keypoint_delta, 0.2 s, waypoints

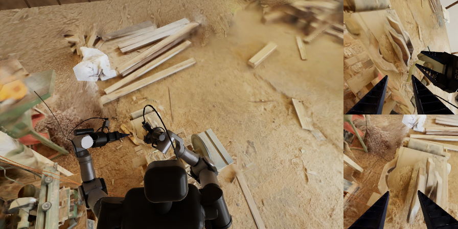R -177 1116 605, -52 63 57, 71 -5 70, 55. L -312 1084 572, 65 58 49, 72 -69 -12, 45. Camera 1228, -1 83 56, 100 2 0

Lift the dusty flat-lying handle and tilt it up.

R484502503504506491492507489 L493505503507497487519498483
